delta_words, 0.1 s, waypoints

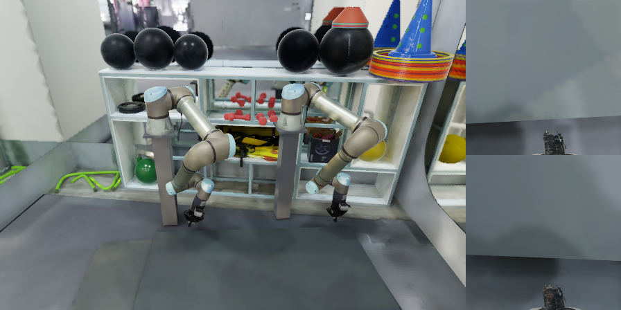R 639 1161 1390, 0 100 0, -100 0 -9, 0. L -263 1155 1338, -40 91 -4, -91 -40 -10, 0. Camera 349, 0 45 89, 100 0 0

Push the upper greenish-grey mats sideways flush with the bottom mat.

R up 1 tipaway 0 L right 1 down 4 away 16 cw 1
